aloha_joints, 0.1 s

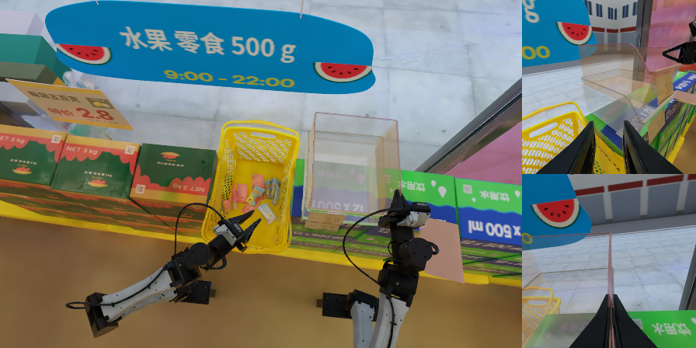R joints -14 46 54 -11 -16 5, 305 -342 506, 100 3 -3, 3 -99 -10, 3. L joints -57 48 42 9 -13 1, 213 55 468, 72 -69 5, -69 -72 0, 29. Camera 0 4 1408, 35 4 -94, 9 -100 -1
[-0.990, 0.836, 0.726, 0.156, -0.232, 0.013, 0.29, -0.253, 0.799, 0.950, -0.187, -0.287, 0.095, 0.03]

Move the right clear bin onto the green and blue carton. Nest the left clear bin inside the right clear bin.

[-0.990, 0.836, 0.726, 0.156, -0.232, 0.013, 0.30, -0.219, 0.768, 0.868, -0.135, -0.233, 0.053, 0.00]
